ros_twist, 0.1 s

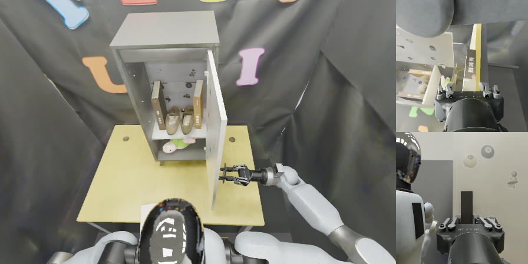R 290 -144 525, 0 99 17, 100 0 0, 30. L 131 209 29, 82 -57 1, -7 -12 -99, 64. Camera -71 -62 1250, 63 2 -78, 0 -100 -2

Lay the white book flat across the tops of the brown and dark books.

right_twist: {linear: {x: 0.000, y: 0.000, z: 0.000}, angular: {x: 0.00, y: 0.00, z: 0.00}}
right_gripper: {position: 0.000}
left_twist: {linear: {x: 0.009, y: 0.053, z: -0.009}, angular: {x: 0.22, y: -0.05, z: 0.31}}
left_gripper: {position: 0.066}
